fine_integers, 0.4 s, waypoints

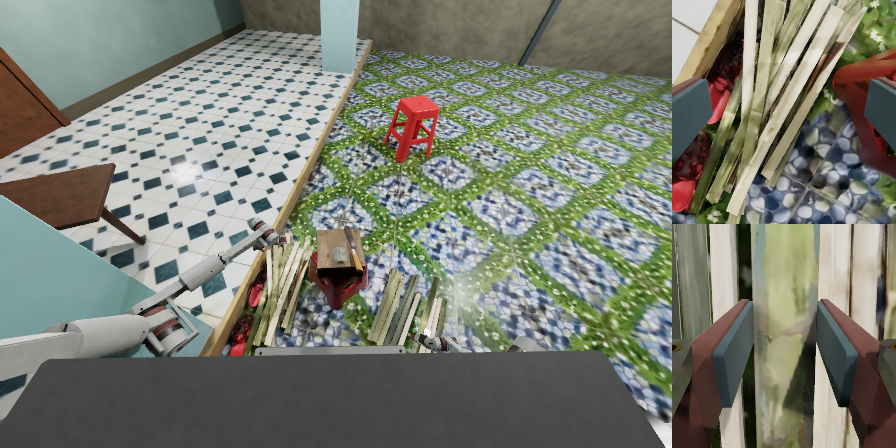R 351 -434 108, 23 -14 -96, -49 -87 1, 33. L 676 264 452, 31 7 -95, 26 -97 1, 78. Base. Camera 117 0 1343, 61 -2 -79, -2 -100 2
35094,-43354,10820,29424,-7751,3941,3282,67597,26436,45160,-30444,-4000,-4982,7820,0,0,0

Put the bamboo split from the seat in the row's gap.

35978,-43716,7872,29357,-7887,3895,1452,67344,26479,44376,-30432,-3977,-4910,7820,0,-1,-6
